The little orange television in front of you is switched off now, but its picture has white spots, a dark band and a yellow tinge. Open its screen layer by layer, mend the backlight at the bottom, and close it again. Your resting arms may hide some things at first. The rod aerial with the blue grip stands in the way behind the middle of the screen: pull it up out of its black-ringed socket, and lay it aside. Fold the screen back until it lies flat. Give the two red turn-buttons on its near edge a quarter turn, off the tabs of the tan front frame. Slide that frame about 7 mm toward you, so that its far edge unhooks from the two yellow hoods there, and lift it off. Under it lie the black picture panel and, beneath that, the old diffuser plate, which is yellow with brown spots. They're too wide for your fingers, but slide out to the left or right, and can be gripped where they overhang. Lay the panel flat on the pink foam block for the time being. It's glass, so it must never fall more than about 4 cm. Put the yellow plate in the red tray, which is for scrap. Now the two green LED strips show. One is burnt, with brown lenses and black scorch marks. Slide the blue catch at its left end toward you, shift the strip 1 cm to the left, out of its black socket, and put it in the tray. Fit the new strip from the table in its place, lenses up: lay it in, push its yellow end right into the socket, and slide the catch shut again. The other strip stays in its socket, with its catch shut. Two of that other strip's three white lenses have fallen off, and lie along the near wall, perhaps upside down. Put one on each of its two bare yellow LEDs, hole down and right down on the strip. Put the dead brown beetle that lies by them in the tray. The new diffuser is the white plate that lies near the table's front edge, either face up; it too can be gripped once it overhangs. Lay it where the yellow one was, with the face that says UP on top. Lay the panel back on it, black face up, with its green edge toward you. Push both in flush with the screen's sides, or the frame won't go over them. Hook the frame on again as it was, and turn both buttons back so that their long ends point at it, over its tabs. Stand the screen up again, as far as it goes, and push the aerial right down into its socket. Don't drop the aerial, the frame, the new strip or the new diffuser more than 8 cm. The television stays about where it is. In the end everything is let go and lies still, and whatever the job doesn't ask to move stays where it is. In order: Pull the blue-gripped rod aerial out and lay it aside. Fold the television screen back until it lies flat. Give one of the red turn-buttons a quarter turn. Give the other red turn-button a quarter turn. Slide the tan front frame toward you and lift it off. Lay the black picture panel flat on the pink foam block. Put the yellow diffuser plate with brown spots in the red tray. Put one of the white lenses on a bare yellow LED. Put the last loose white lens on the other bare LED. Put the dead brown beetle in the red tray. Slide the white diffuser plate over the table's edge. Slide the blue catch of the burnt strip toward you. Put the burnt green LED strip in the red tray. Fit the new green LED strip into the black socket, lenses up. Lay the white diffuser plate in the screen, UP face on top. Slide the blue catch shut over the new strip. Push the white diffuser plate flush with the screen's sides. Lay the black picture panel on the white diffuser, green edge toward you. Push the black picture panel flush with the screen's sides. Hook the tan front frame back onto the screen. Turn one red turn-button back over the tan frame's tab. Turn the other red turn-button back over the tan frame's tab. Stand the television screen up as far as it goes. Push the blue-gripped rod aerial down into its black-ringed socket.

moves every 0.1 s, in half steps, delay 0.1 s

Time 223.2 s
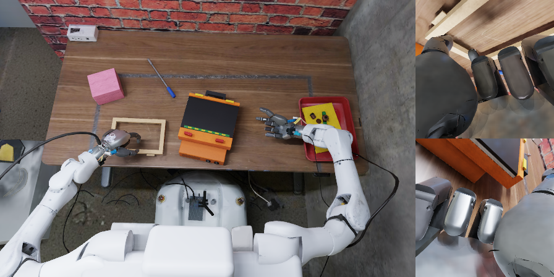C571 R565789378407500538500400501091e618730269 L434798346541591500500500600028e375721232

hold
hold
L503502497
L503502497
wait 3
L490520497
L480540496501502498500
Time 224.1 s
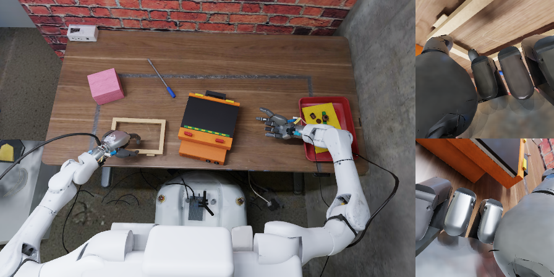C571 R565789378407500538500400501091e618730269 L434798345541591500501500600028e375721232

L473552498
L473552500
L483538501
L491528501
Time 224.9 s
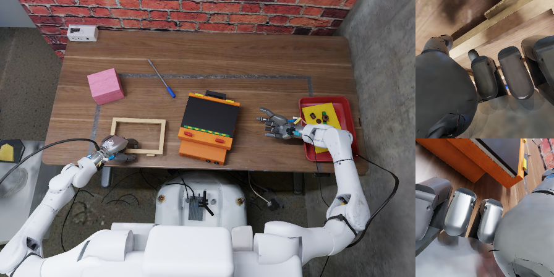C571 R565789378407500538500400501091e618730269 L428812344541591499501500600028e376724235

L501508503
Le505510497
L499498504502502501471
L499496504502500501471
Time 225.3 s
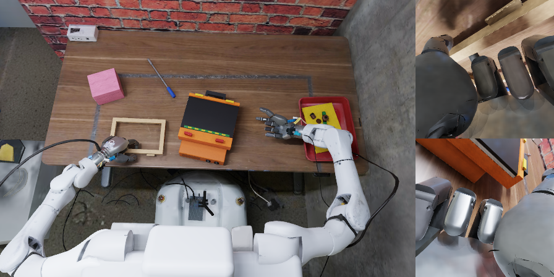C571 R565789378407500538500400501091e618730269 L429814344541591499502500600022e376725236

L499496504502500501486
L501496503501500498486
L501498503501500498486
L499498504
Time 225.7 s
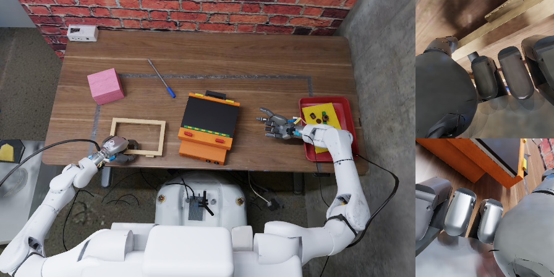C571 R565789378407500538500400501091e618730269 L429814344541591499502500600016e376725236

L501498504
L501488503498500499490
L501480503494500500490
L499476504494500500490
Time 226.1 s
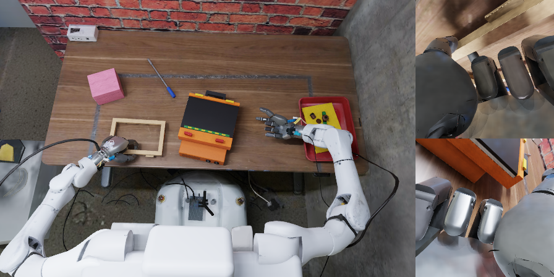C571 R565789378407500538500400501091e618730269 L429812344541591497502503600016e376725236

L498474506496500501490
L499464504
L501452503
L501448503e500494479
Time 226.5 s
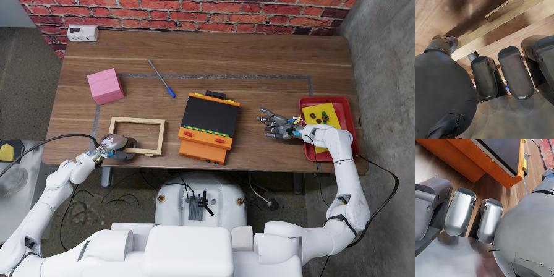C571 R565789378407500538500400501091e618730269 L428806344541591494502505600016e375722235

L499448502e501496477
L499466504
L499484504
hold
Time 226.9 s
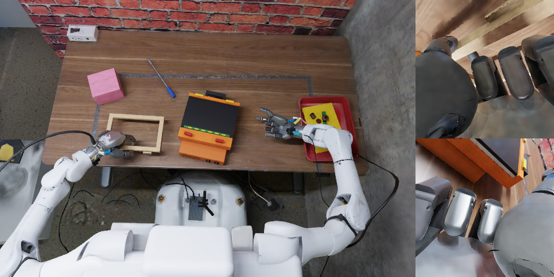C571 R565789378407500538500400501091e618730269 L428800345541591495502505600016e375721233

hold
L501496503
L501496503
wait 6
L518466521506500494490
L536434543514498488490
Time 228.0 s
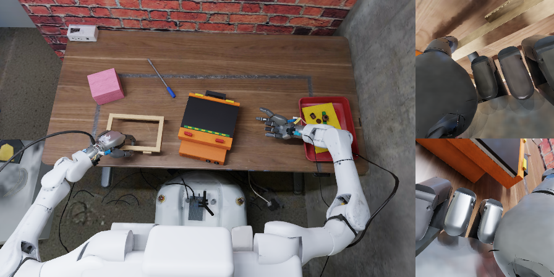C571 R565789378407500538500400501091e618730269 L429799345542591495502504600016e375721233

L551416557517500487490
L558416555515502486490
L570426550509504486490
L578432546504506487490
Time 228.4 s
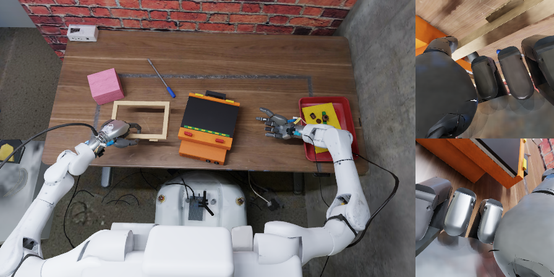C571 R565789378407500538500400501091e618730269 L440782356552585504501495600016e375722238

L577452534501508492490
L574466524497508495490e504516547
L570476518495508496490e509524545
L575478516494508494490
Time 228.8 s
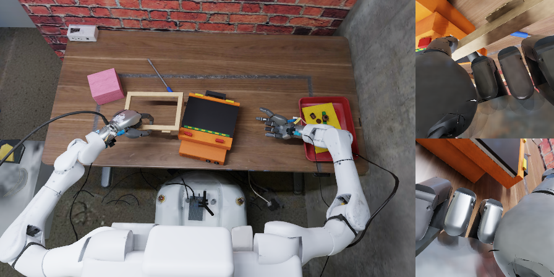C571 R565789378407500538500400501091e618730269 L453776360556583500505497600016e375723246

L576484512492510498490
L576492506489510501490
L577494504491510501490e519536550
L579496503492508504490e526544549
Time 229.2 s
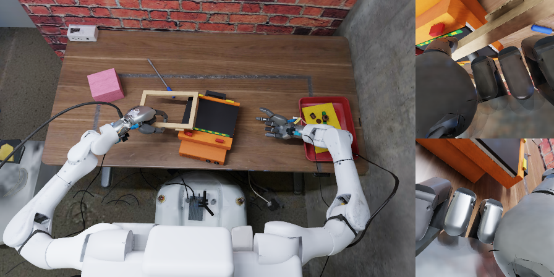C571 R565789378407500538500400501091e618730269 L468775362556582489511505599016e377728257

L582494501493508502490
L580492499494508504490
L581494497494508504490
L582494495496508505490
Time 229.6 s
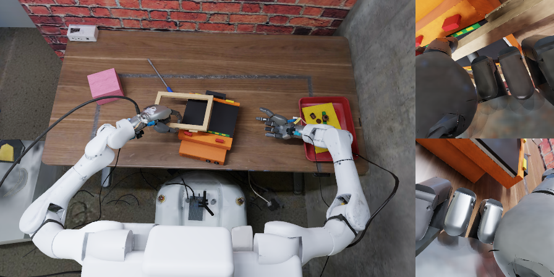C571 R565789378407500538500400501091e618730269 L483775361552583482515512598016e383735266

L581492497499508508490
L582488495501506509490
L580484494503506509490
L554488495503504505490
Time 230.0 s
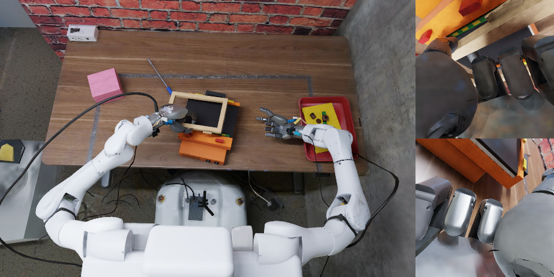C571 R565789378407500538500400501091e618730269 L495775361546586480517513598016e389740275

L545492498503504503490
L538498500504502508490
L541498497504502506490
L537494497505502504490
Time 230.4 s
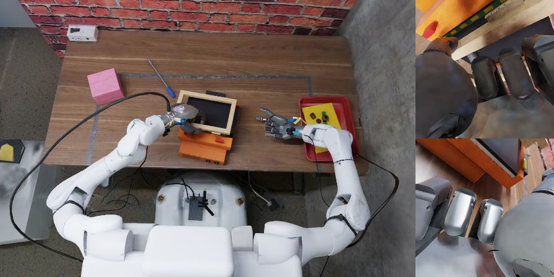C571 R565789378407500538500400501091e618730269 L504774360542589481518512598016e394742281

L527498496503502505490
L520498498
L511504499
L504512501
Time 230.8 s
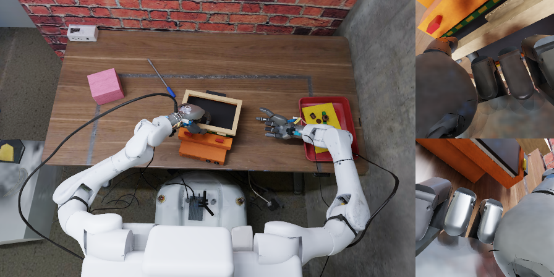C571 R565789378407500538500400501091e618730269 L509774360540590482519511598016e398744285

L499518502
L500520500
L500516500
L500510500
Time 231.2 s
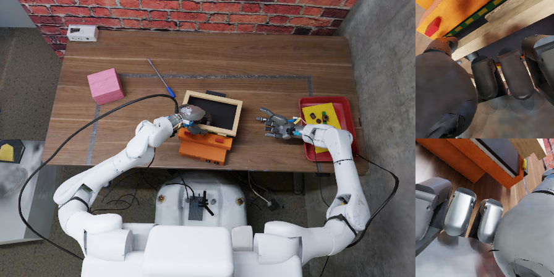C571 R565789378407500538500400501091e618730269 L509776360540590482519511598016e398744284

L500504500
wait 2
L499510502
L499516502497500503490
L498522499
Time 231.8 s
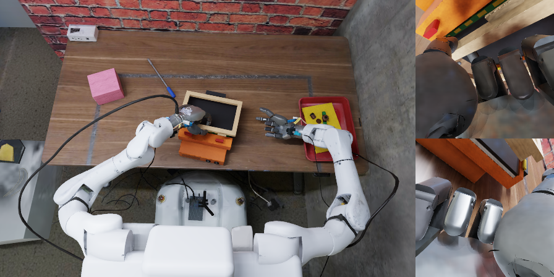C571 R565789378407500538500400501091e618730269 L509778360540590482519511598016e398744284

L499518502
L499516502499500502490
L500516500
L501516498
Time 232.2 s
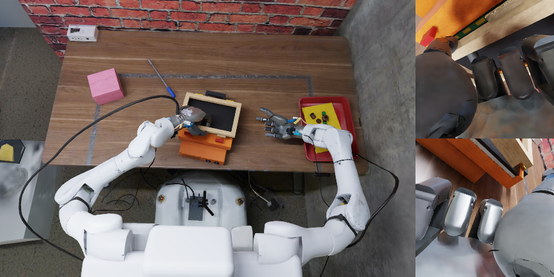C571 R565789378407500538500400501091e618730269 L509782360538590481518513597016e399745284

L500514500
L500516500
L500516500
L500514500
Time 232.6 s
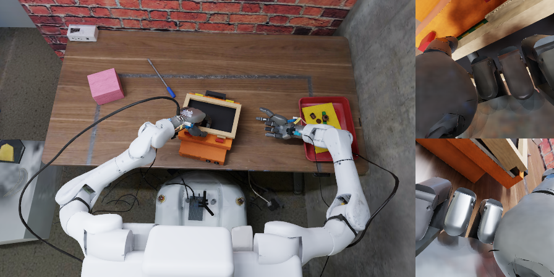C571 R565789378407500538500400501091e618730269 L509784360538590481518513597016e399745283

L500510500
L499508502
L501508504
L501508504503500499490
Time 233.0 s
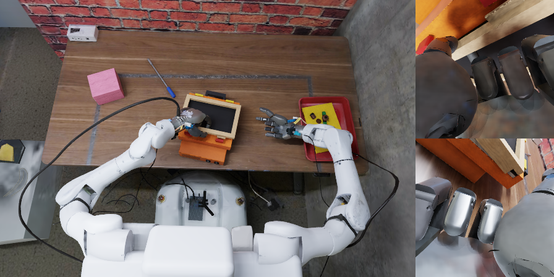C571 R565789378407500538500400501091e618730269 L509786361538590481518513597016e399746283

L501510503504500499490
L500512500506500500490
L498514499506500500490
L498516499507500498490
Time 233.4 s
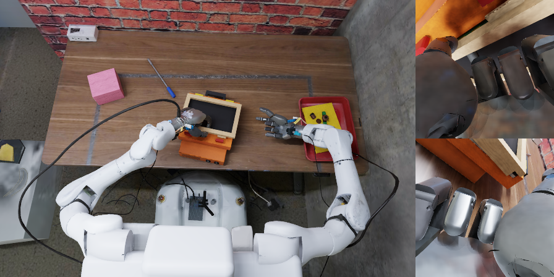C571 R565789378407500538500400501091e618730269 L509787361539591485519508598016e399747281

L498516499507500498490
L498514499508500501490
L497514501508500501490
L499508497504500499516
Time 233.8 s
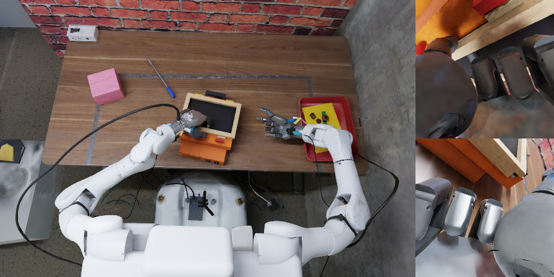C571 R565789378407500538500400501091e618730269 L509790362540591491519502598016e398747279

L499502497503502499516
L497498497504502501513
L496498499
L499498502
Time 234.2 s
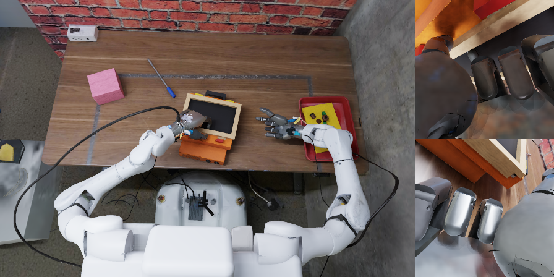C571 R565789378407500538500400501091e618730269 L509790361540591492520500598027e397747278

L500502506
L499500508
L501500509
L501500509
